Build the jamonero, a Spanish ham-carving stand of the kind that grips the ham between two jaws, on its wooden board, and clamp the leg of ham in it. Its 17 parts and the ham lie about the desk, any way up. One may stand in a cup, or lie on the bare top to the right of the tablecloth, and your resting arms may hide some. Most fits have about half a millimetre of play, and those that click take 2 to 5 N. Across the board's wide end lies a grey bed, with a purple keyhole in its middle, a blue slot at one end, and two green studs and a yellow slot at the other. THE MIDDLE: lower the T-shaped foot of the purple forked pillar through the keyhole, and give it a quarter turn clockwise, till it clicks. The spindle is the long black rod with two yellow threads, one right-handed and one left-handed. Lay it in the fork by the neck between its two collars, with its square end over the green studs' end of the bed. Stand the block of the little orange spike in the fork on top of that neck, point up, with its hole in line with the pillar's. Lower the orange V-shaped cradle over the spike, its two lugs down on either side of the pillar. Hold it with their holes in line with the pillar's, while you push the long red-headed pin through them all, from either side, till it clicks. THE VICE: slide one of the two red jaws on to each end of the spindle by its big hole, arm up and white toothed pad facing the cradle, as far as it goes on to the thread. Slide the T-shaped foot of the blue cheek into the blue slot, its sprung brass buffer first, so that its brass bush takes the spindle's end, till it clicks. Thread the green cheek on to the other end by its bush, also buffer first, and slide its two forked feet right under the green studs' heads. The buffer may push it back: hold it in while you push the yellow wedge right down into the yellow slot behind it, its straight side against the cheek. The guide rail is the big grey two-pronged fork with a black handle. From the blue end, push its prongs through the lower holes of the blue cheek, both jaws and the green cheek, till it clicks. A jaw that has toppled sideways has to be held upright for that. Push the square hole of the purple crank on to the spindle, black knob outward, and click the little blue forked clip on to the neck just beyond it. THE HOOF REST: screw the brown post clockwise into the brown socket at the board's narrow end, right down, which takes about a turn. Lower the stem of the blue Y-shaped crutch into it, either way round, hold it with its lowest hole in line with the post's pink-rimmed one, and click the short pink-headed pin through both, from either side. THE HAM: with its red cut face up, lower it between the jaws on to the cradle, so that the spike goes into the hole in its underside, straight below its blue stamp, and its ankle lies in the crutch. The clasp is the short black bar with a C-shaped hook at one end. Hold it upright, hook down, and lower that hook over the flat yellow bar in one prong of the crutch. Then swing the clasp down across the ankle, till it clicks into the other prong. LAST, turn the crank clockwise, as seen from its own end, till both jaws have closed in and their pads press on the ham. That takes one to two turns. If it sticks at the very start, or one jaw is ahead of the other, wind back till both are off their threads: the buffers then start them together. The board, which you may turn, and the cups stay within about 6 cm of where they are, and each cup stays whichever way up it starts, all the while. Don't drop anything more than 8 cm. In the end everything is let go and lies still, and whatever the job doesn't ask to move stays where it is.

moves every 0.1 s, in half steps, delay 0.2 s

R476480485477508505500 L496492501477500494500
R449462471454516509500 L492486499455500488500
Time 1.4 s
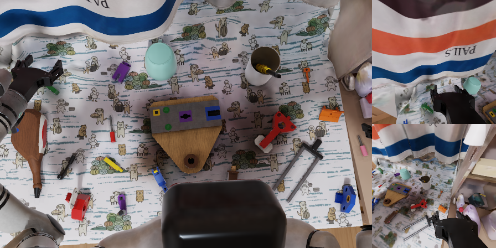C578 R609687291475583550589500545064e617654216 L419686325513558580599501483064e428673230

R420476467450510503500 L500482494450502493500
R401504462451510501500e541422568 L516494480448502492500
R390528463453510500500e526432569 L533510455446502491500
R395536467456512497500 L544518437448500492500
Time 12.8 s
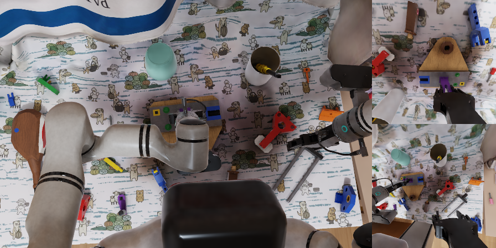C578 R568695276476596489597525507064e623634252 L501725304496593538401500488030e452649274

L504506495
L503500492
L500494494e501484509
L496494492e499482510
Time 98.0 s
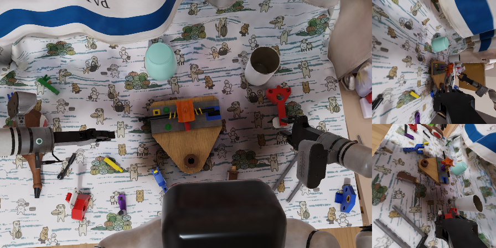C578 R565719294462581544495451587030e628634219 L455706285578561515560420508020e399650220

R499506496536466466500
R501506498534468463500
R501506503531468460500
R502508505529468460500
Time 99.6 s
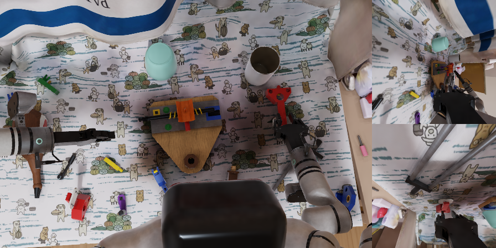C578 R569728303494561579400500493030e579664187 L455706285578561515560420508020e399650220

Re486502497
hold
hold
hold
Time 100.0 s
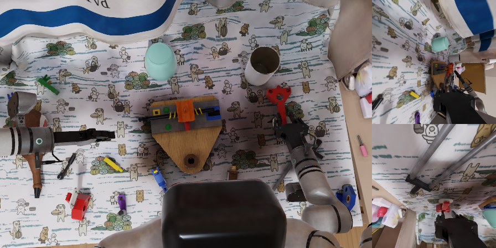C578 R569728303494561579400500493030e578664187 L455706285578561515560420508020e399650220

R502506505
R502510513
R498510516
R496510516
R497510514e481512512
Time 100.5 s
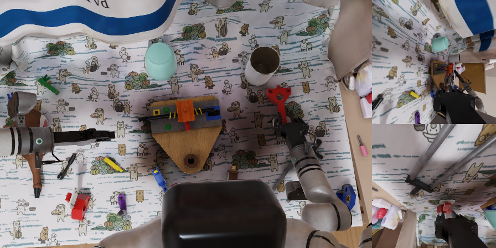C578 R569729305495561579400500493030e577665188 L455706285578561515560420508020e399650220

R497506514e479512512
R496504511
R499504508
R499504508
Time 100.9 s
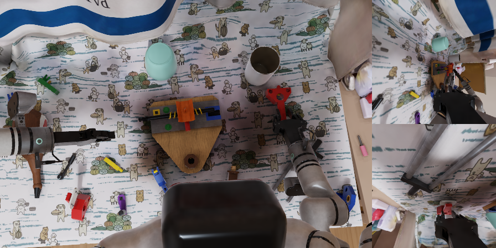C578 R569731307495561579400501493030e575667190 L455706285578561515560420508020e399650220

R499506508
R497504508
R499502510
R499502510
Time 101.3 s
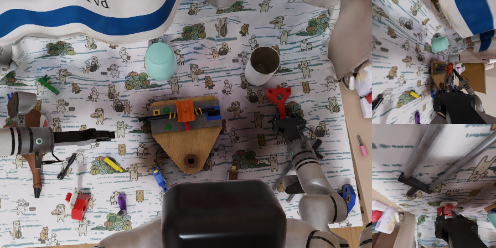C578 R569732308495561579400500493030e575669192 L455706285578561515560420508020e399650220

R499502508e487506506
R498502506e487506506
R498504506
R498504506
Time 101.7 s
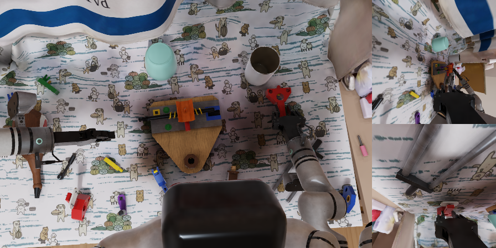C578 R569733310495561579400501493030e574670193 L455706285578561515560420508020e399650220

R499502508
R498502506
R500502506
R499502508
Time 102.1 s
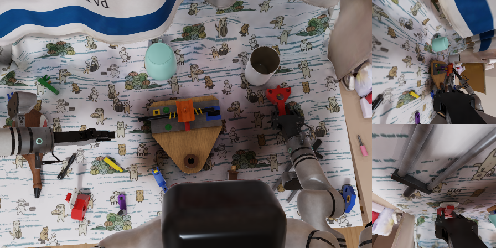C578 R569734311495561579400500493030e573670194 L455706285578561515560420508020e399650220

R499502508
R498500506
R501498504500500500470
R501498503500500500470
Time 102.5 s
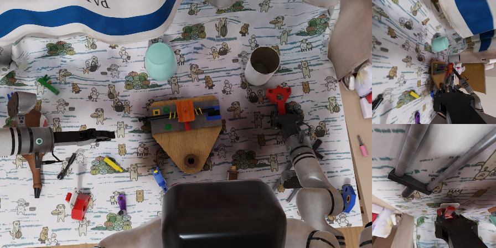C578 R568735312495561579400500493030e573671195 L455706285578561515560420508020e399650220

R499498502500498500481
R499498502500498500482
R500498500502500501482
Re492500499
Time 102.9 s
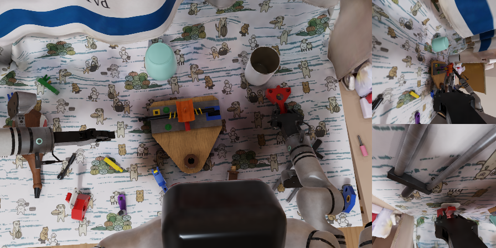C578 R568735312494561579400500493020e573671196 L455706285578561515560420508020e399650220

hold
hold
hold
hold
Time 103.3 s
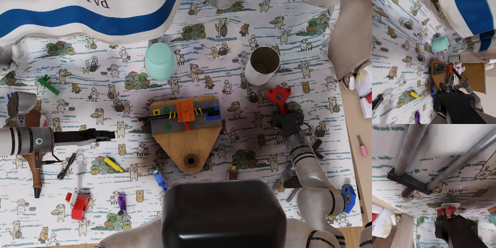C578 R568735312494561579400500493020e573671195 L455706285578561515560420508020e399650220

R498474495495502507490
R494450487490504516490
R488454474482510532490
R483478460473516546490
R475482463468518548490e565500521
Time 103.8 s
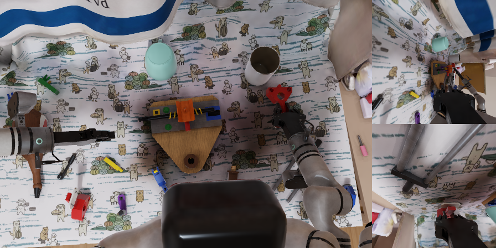C578 R568730311492563577400494495020e573670195 L455706285578561515560420508020e399650220

R472478473467518545490e578502537
R474476482467514539490
R473476486464518540490
R464474493462520540490
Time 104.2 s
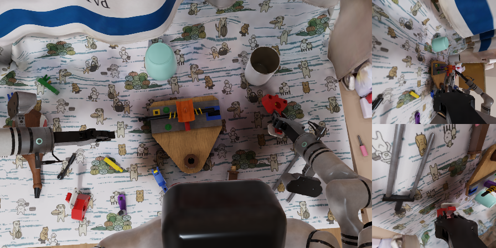C578 R563725303477575562411458518020e584671200 L455706285578561515560420508020e399650220

R462474499461520537490e552506591
R461476503460520534490e551500599
R466478505458520529490
R461480509456522529490
